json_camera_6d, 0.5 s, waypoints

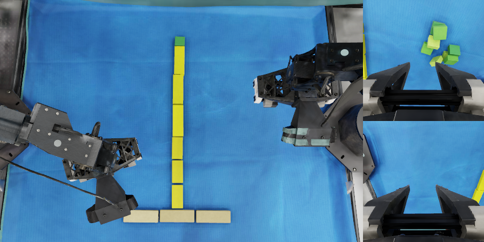R 215 -44 670, -1 23 97, -100 -1 -1, 47. L -163 91 704, -7 20 98, -95 29 -13, 47. Camera 801, 2 -23 -97
{"right": {"position": [0.215, -0.044, 0.670], "rotation": [-0.008, 0.973, -0.229, -1.000, -0.010, -0.007], "gripper": 0.047}, "left": {"position": [-0.163, 0.091, 0.704], "rotation": [0.312, 0.934, -0.174, -0.948, 0.293, -0.126], "gripper": 0.047}}

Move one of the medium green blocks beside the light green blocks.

{"right": {"position": [0.215, -0.044, 0.669], "rotation": [-0.008, 0.973, -0.229, -1.000, -0.010, -0.007], "gripper": 0.048}, "left": {"position": [-0.181, 0.132, 0.699], "rotation": [0.341, 0.920, -0.194, -0.937, 0.318, -0.143], "gripper": 0.048}}
